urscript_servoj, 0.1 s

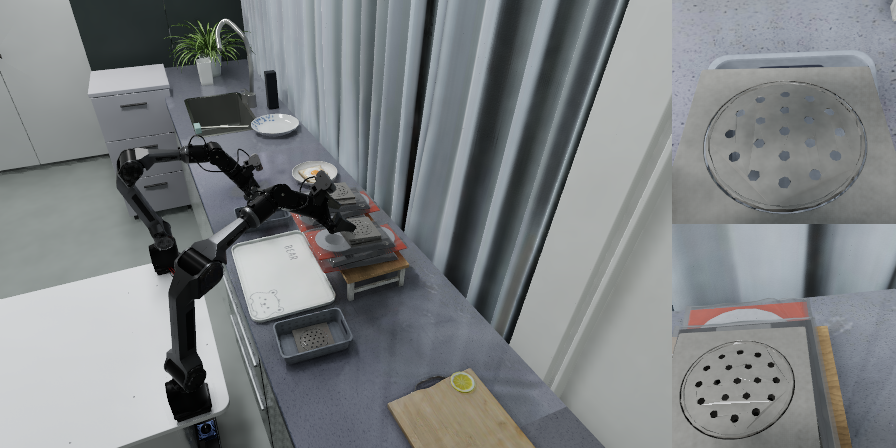R joints 27 104 -110 -33 50 42, 485 -142 273, 86 -4 -50, -5 -100 0, 104. L joints 2 76 -62 -3 47 4, 346 297 126, 57 -1 -82, -7 -100 -3, 100. Camera 84 -1063 977, 31 75 -59, 92 -38 0
servoj([0.4778, 1.8076, -1.9212, -0.5780, 0.8810, 0.7375]) # right
rq_move(1) # right
servoj([0.0378, 1.3207, -1.0887, -0.0481, 0.8182, 0.0744]) # left
rq_move(11) # left

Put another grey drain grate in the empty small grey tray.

servoj([0.4774, 1.8087, -1.9199, -0.5759, 0.8823, 0.7348]) # right
rq_move(0) # right
servoj([0.0451, 1.3464, -1.0729, -0.0773, 0.8211, 0.0781]) # left
rq_move(45) # left
